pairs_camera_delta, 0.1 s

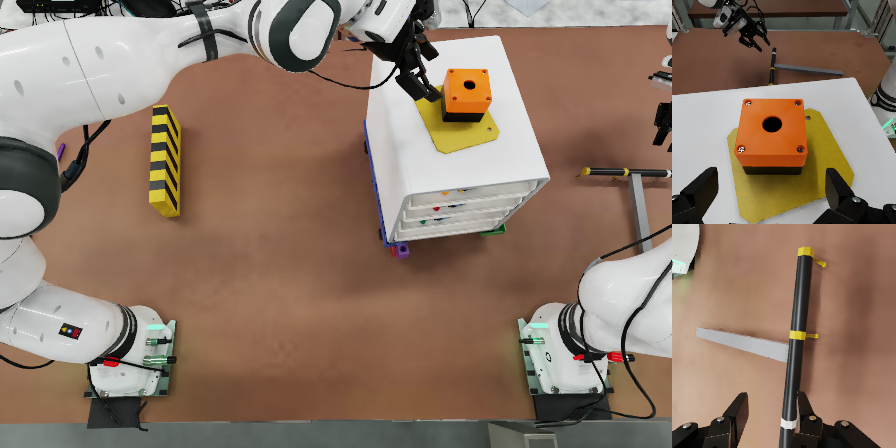R 861 -207 1047, -10 85 52, -9 -52 85, 45. L 178 -261 717, 71 28 65, -3 93 -37, 89. Camera 1039, -1 -36 -93

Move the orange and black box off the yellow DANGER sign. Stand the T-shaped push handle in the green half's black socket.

R: position x=+4 y=+28 z=+27 rotation rx=+4.0 ry=+8.5 rz=+0.4 grip=+1 | L: position x=+2 y=-10 z=-7 rotation rx=+0.7 ry=+0.3 rz=-1.1 grip=+1
